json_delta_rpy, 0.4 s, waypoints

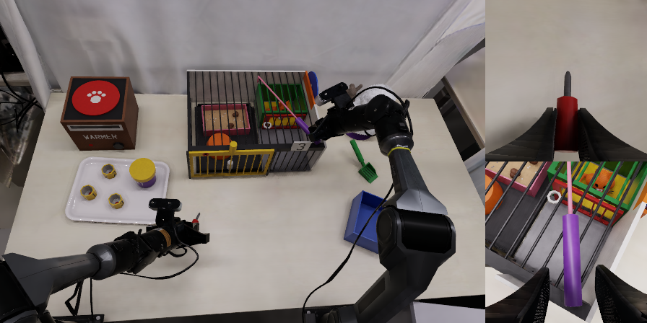R 479 -289 211, 44 27 -86, 55 -84 1, 36. L 245 43 74, 46 -45 -77, -24 -89 38, 15. Camera 3 3 867, 48 -11 -87, -3 -99 10

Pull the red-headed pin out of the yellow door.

{"right": {"position": {"x": -0.9, "y": 0.2, "z": -0.7}, "rotation": {"roll": 0.3, "pitch": 0.2, "yaw": -0.4}}, "left": {"position": {"x": -31.3, "y": 39.2, "z": -21.2}, "rotation": {"roll": 7.2, "pitch": -14.3, "yaw": 3.4}, "grip": 0.00}}
